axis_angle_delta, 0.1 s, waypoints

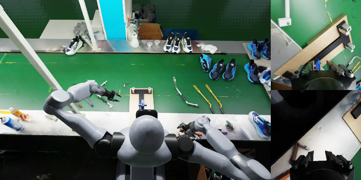R 222 -302 90, 20 30 -93, 62 70 36, 33. L 453 196 173, 8 -66 -75, 80 -40 44, 35. Camera -192 33 1330, 54 2 -84, 3 -100 -1

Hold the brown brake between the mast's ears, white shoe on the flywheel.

right position: -0.5 -1.0 -0.2; rotation: -0.63 0.58 -0.52 5.2; gripper: 3.2
left position: 1.7 0.6 -1.1; rotation: -0.35 0.27 0.90 5.5; gripper: 3.4
